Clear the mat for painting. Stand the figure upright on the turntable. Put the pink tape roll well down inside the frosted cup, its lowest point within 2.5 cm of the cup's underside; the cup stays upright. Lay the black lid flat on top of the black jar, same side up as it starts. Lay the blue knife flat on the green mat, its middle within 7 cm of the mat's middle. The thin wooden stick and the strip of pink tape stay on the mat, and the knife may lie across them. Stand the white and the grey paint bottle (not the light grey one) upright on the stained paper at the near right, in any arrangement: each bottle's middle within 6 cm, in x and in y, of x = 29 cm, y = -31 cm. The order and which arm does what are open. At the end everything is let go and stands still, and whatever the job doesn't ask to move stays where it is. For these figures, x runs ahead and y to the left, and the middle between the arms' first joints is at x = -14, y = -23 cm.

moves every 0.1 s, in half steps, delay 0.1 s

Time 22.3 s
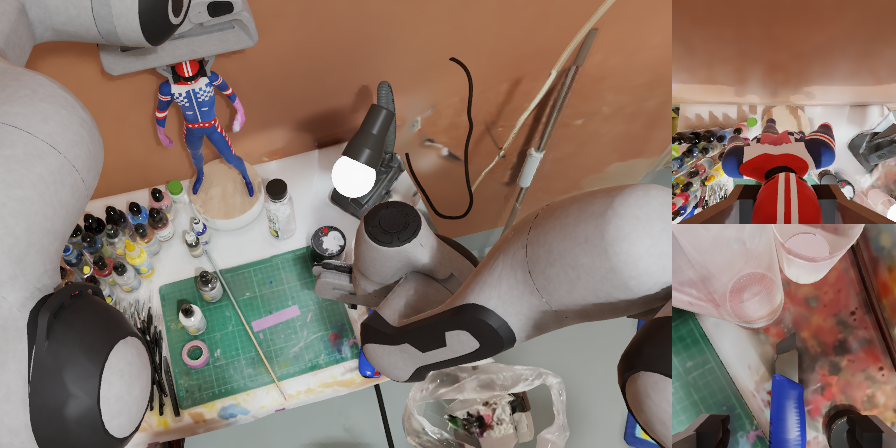C562 R516743341500600499598500479065e573607287 L450671400500600500596500527028e440615280

hold
hold
hold
hold
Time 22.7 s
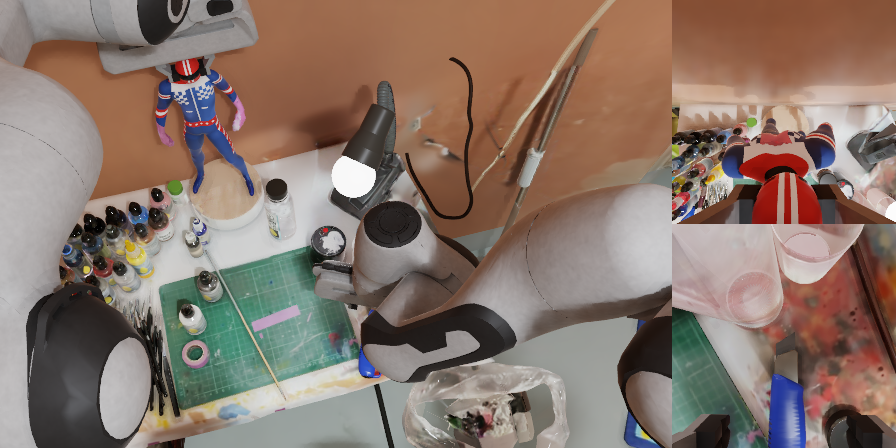C562 R516743341500600499598500479065e573608288 L450671399500600500596500527028e440614280

R498522500500492500486 L500508500
R498544500500486500486 L500518500
R498560502500492500491 L500520500
R497556506 L502514502
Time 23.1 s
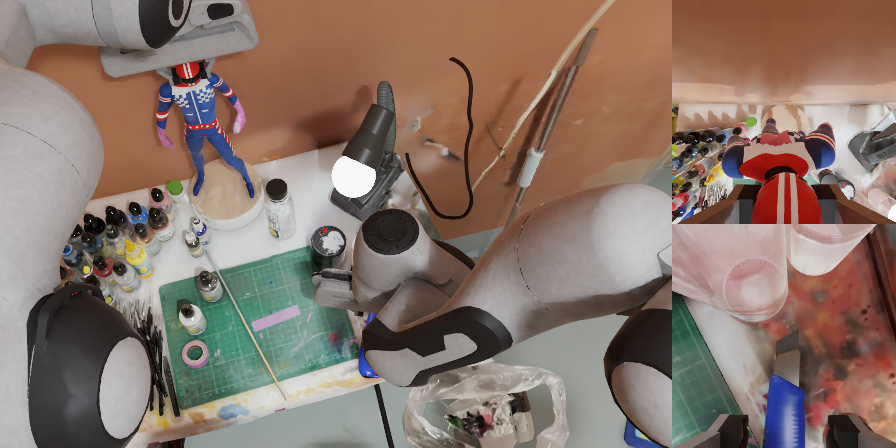C562 R517750341500600499599500485049e571611290 L450674399500600500596500527028e440614280

R497532506 L500504502
R496518501 L500504502
R500506502502500500473 L500504500500498500529
R498504502502500502473 L502504500500498500529
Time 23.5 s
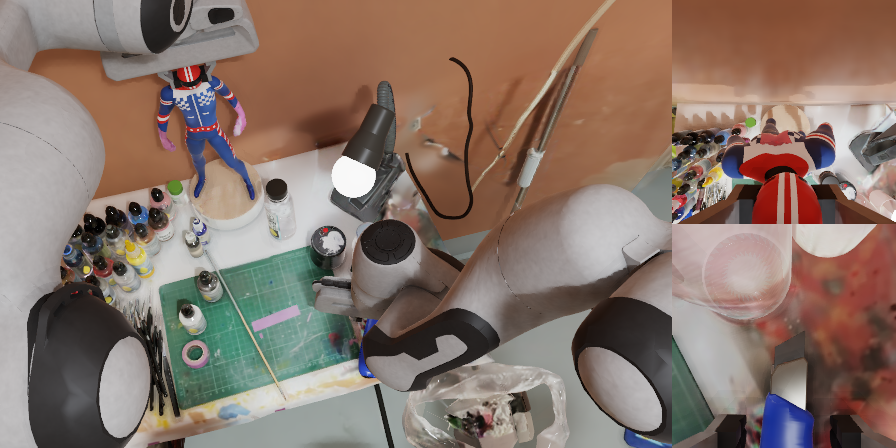C562 R516755341500600500599499485032e569615293 L450674399500600500596500527034e440614280

R498502500500500502488 L502502500500500500522
hold
hold
hold
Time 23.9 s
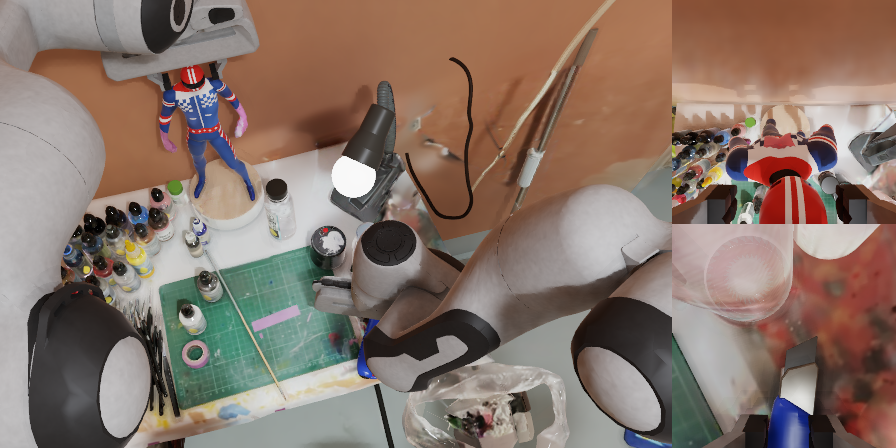C562 R516755341500600500599500485022e569615293 L450674399500600500596500527056e440615280

hold
hold
hold
hold
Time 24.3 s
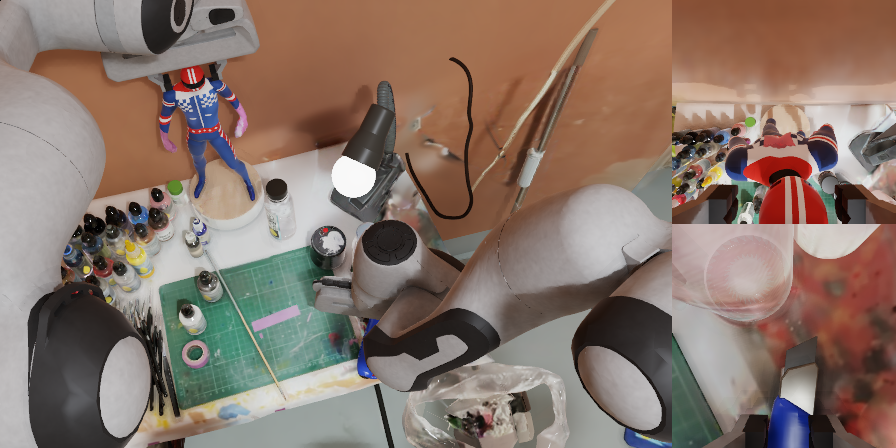C562 R516755341500600500599500485022e569615293 L450674399500600500596500527056e440614280

hold
L500474502
L500448500
R498484498 L508472461500504502506
R496466497 L516520422498508500506
R464464482500478500500 L488556387500508500509
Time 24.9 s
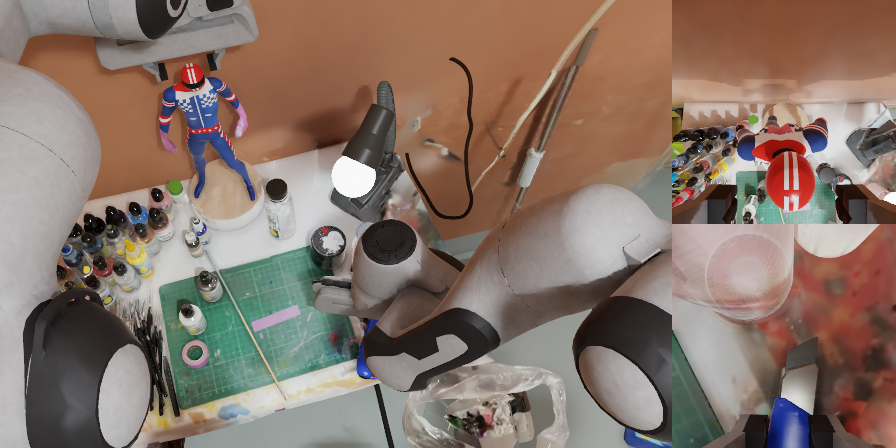C562 R516752341499600499599500485016e568614293 L452671393500600499597501525060e440609273

R437476466500456498500 L448552378502506498506
R400496464500442500500 L422536378502506498508
R500500500500500500500 L500500500500500500505
R500500500500500500500 L500500500500500500500
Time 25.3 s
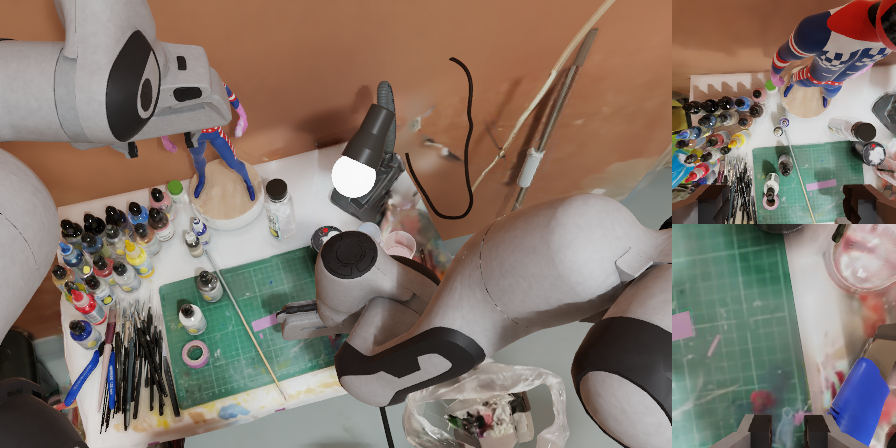C562 R503750335500600498600500507018e566613290 L442678374500600501598500522068e440597257

R505498495502480500500 L504504503
R462494482502492502500 L467512464
R493496503 L493492495
R512496514 L514496502
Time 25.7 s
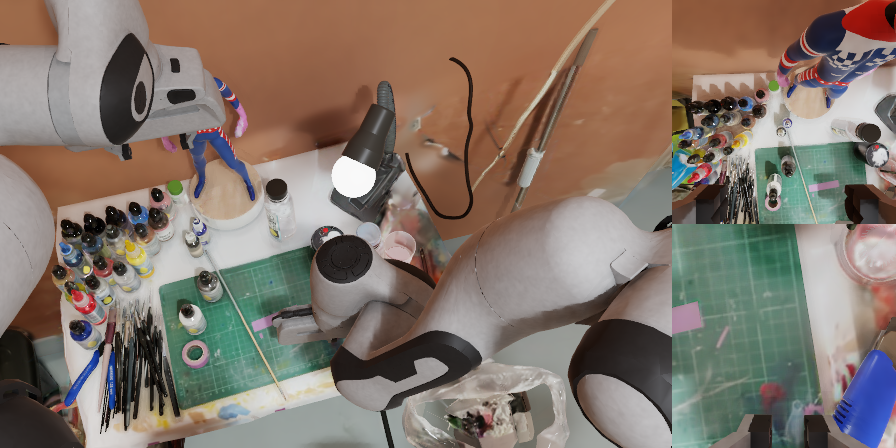C562 R503750334500600499599501515018e566614290 L442678374500600500598500521068e439597257

R502496502
R494496497 L494502499
hold
R505498505 L504500501
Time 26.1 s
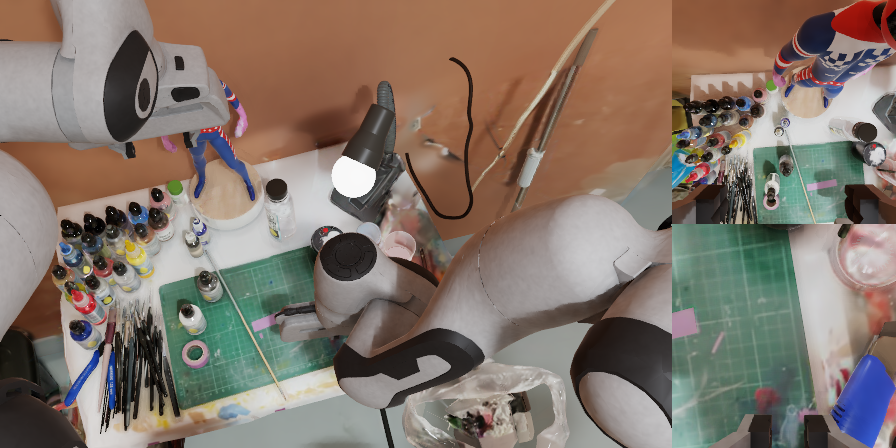C562 R503750334499600499599501515018e566613290 L442678374500600499598500521068e440597257

hold
hold
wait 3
R510494500494488497507 L490504484
R521488497490476496507 L479508468500502500500
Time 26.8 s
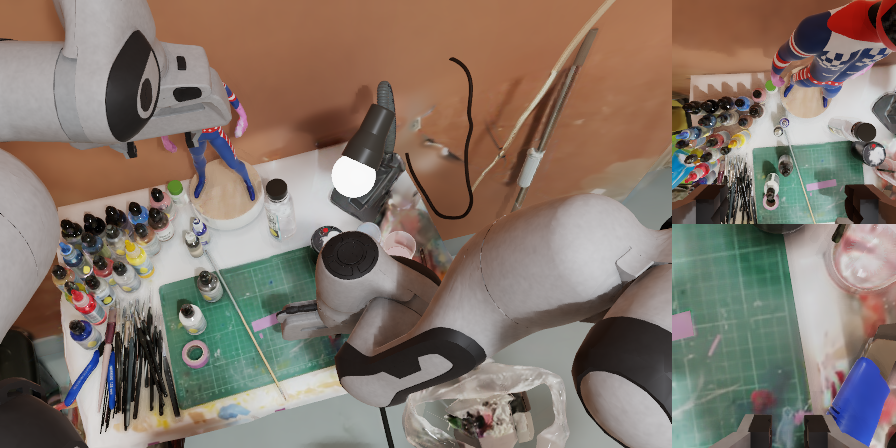C562 R504750334500600498598500519020e568613291 L442678373500600499598500521068e440596256

R539476498483458493516 L459512441502506500500
R550472494479446493513 L449514423502506498500
R556474491478440488519 L440520407502506498506
R558478491478434484513 L436522405504506499506
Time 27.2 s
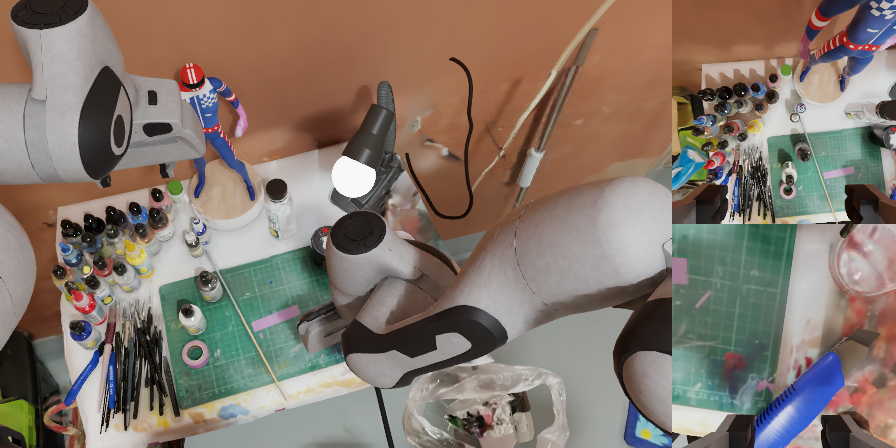C562 R514745333510599487584499555041e574610291 L431681359500600499598500517069e441592246

R558484491483438481518 L443520414504506499508
R554486494486446484511 L451518423502506498505
R539494496492462489511 L468512448502504498505
R527498496493474491505 L477508464
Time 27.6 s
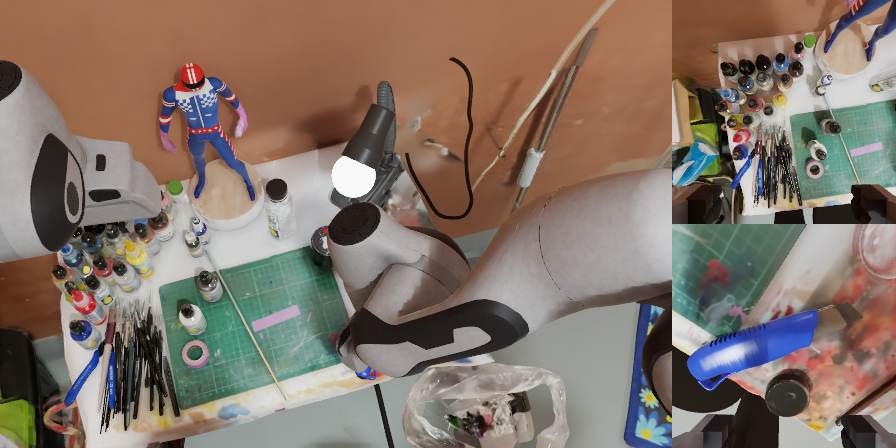C562 R525742331528595484555498583060e577608290 L420685343500600501599500514075e443588236

R510500500497486495500 L493502483
L499500494
hold
hold
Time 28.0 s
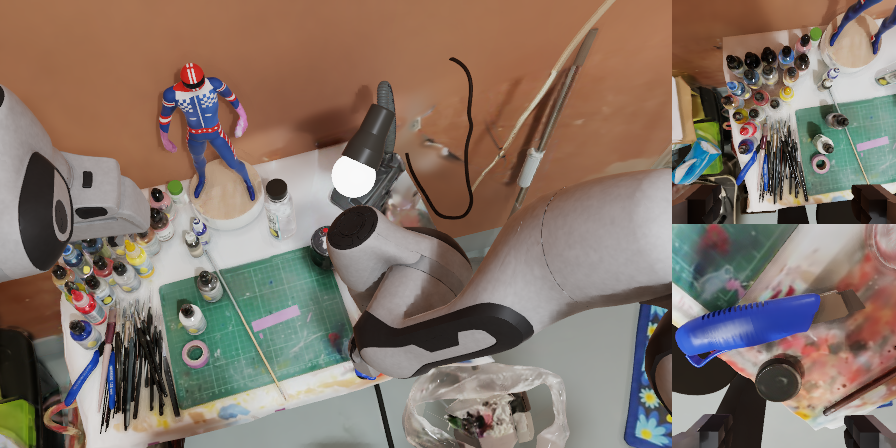C562 R527742331531594485550498587062e577609291 L419686341500600501599500514075e444588233

hold
R497522493498502502495
R496546487495502503495
R504562486497502504495
R513558492
R512532498
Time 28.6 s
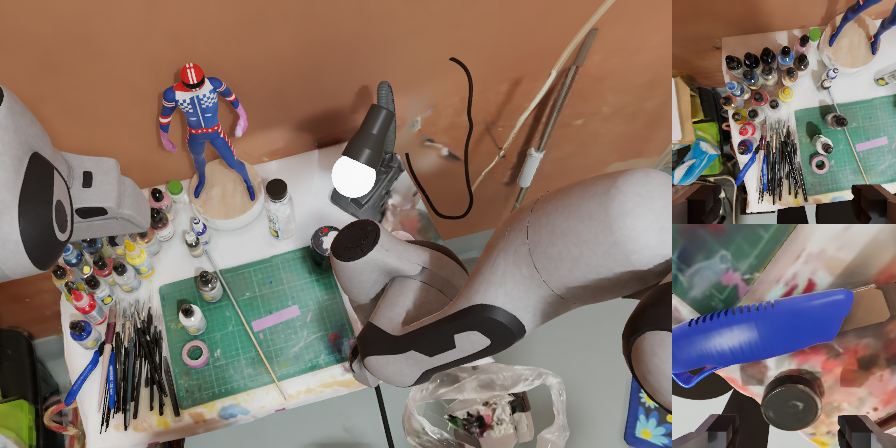C562 R528752329529594482551500586055e576612294 L419686341501600501599499514075e444588233

R505518497
R500504500500500500475
R500502500500500500475
R500502502500500500489
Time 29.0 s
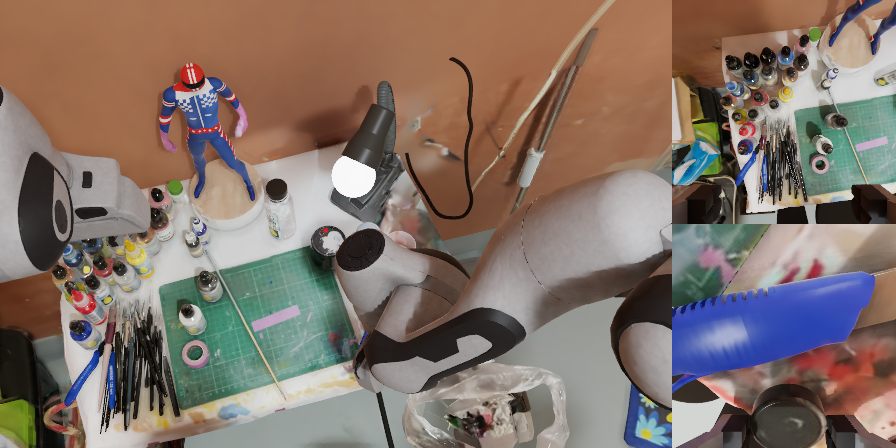C562 R528754328529594483551500586040e575614296 L419686341501600501599499514075e444588233

R500502502500500500491
R500502502500500500491
R502502502500500500491
R502502502
R500502500
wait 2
R498478502
R497454504
R481412517500496500490
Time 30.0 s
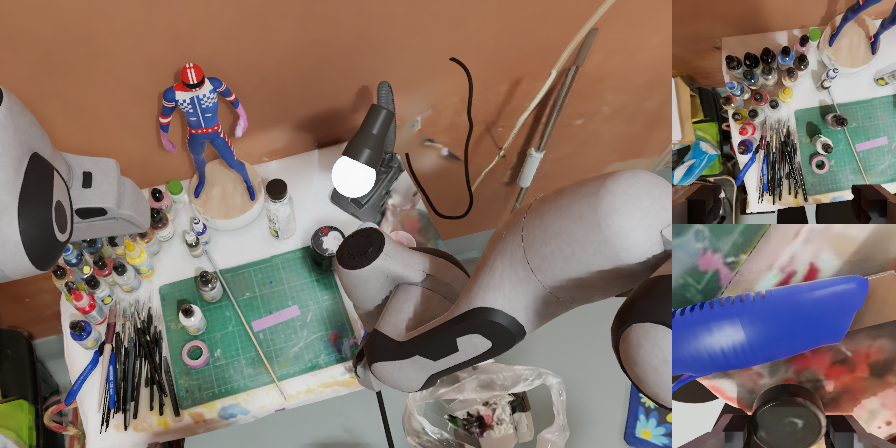C562 R528751329529594483551500586040e576612293 L419686341501600501599499514075e444588233

R467388529500490498490
R451376539498486498490
R449376543498486500490
R423396538498482500490
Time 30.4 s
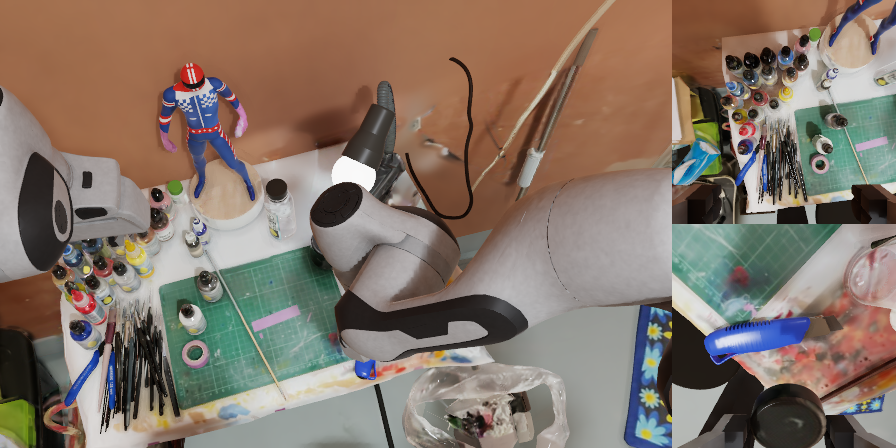C562 R519726338531594487542499591040e576606287 L419686341501600501599499514075e444588233

R402414533500474498490
R371464520500468498490
R365498521502462498490
R411550553500472498490
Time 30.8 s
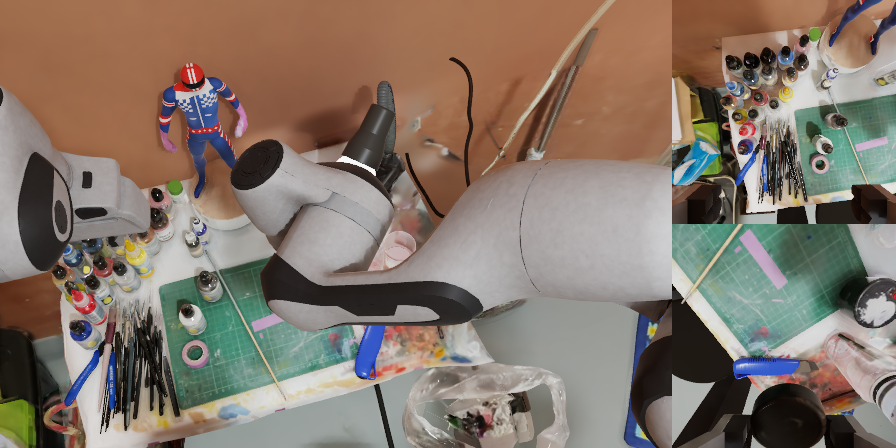C562 R494716343533594495519498598040e569612289 L419686341501600501599499514075e444588233

R454574586500482498490
R512584603500492500490
R532576590
R530546555
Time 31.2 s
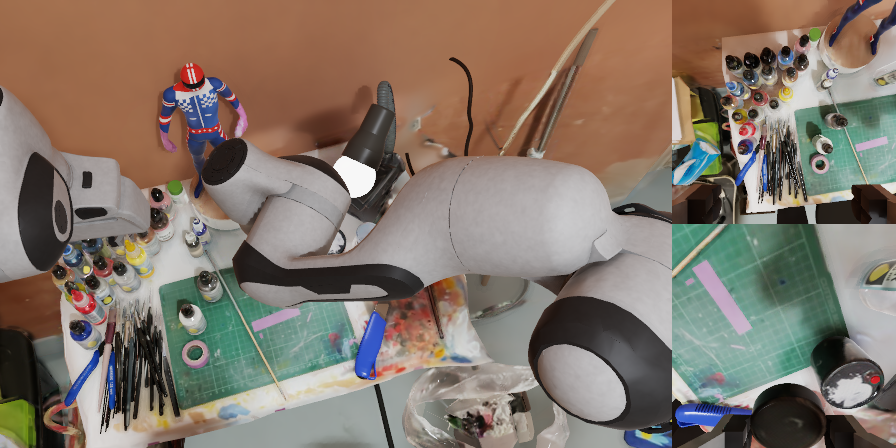C562 R493734361534594498511498599040e561627299 L419686341501600501599499514075e444588233

R518528539
R504510515
R499500504
R496494497
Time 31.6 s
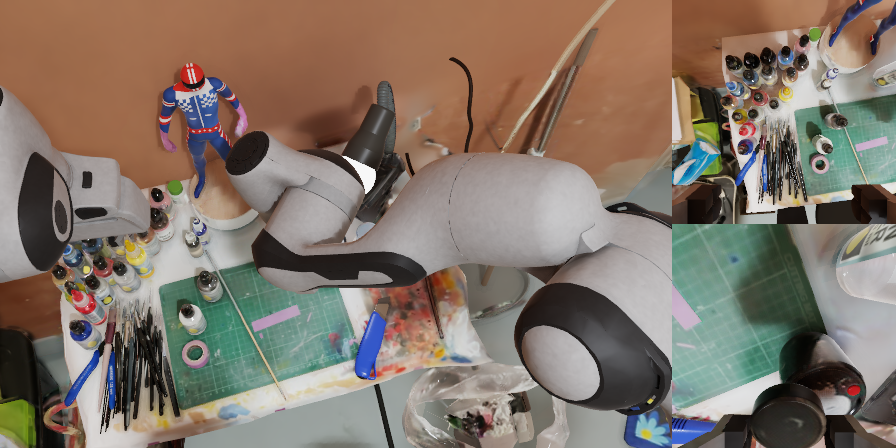C562 R495738366534594498511498599040e561632302 L419686341501600501599499514075e444588233

R498494500
hold
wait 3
R500502514
R502504529
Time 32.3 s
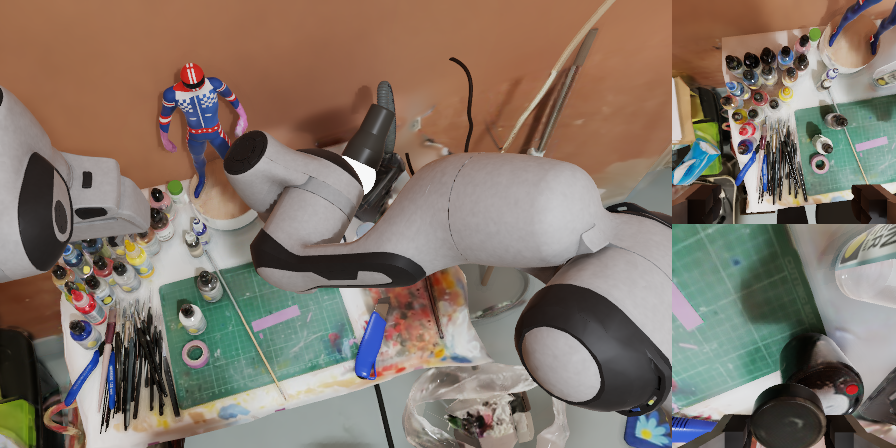C562 R495738367534594499511497599040e561633302 L419686341501600501599499514075e444588233

R507510535
R509514530
R504512515
R499508506
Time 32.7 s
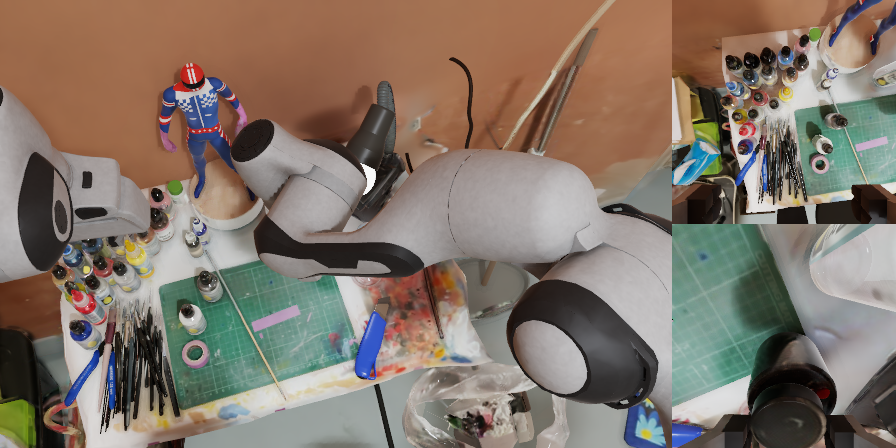C562 R497740372534594498511498599040e561636304 L419686341501600501599499514075e444588233

R498506502
R500506502
R499504504500498500514
R500502502500498500513
